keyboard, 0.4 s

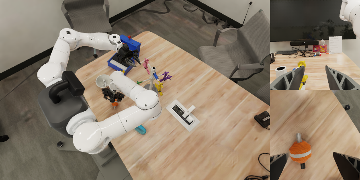R -166 1032 535, -23 97 -3, -96 -23 13, 72. L 11 817 680, 61 0 -79, -79 3 -61, 33. Camera 1146, 0 86 51, 100 0 0

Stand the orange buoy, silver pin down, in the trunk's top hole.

R> d20 f1 w12 i3 q6 l3
